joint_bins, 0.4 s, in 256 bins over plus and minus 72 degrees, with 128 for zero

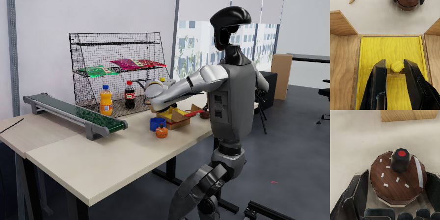R joints 11 -56 5 6 27 -19 70, 183 -170 17, 23 83 -50, 96 -27 0, 57. L joints -53 48 -45 -6 -32 30 -62, 257 2 94, -12 -77 -63, -99 15 0, 18. Camera -401 902 443, 59 -75 -32, -78 -62 1

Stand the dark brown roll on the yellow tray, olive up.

128 128 128 129 128 127 128 21 128 128 128 128 128 129 129 218
